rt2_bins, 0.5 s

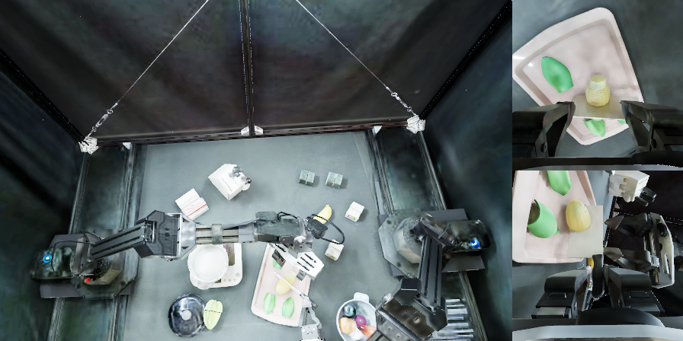R -148 -120 74, 97 4 -23, 22 19 96, 14. L -64 -85 71, -27 1 -96, -69 -70 18, 52. Camera -175 1 1009, 42 -1 -91, -6 -100 -2

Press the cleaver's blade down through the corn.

0 128 128 128 128 128 128 255 127 128 126 130 129 130 49
